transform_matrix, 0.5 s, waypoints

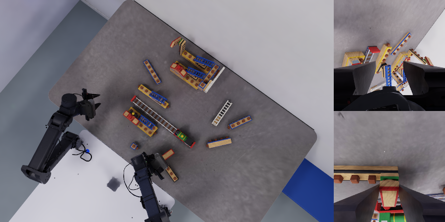R 204 -122 47, 49 -15 -86, 28 96 -1, 31. L 265 311 182, 73 -20 -66, 67 43 61, 45. Camera 296 -116 1526, 10 9 -99, 61 -79 -1
right matrix: -0.828 0.280 0.486 0.204 0.235 0.960 -0.153 -0.122 -0.510 -0.013 -0.860 0.047; gripper: 0.031
left matrix: -0.156 0.668 0.727 0.265 0.881 0.427 -0.204 0.311 -0.447 0.609 -0.655 0.182; gripper: 0.045

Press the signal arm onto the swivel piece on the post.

right matrix: -0.834 0.281 0.476 0.200 0.237 0.960 -0.150 -0.122 -0.499 -0.012 -0.867 0.043; gripper: 0.000
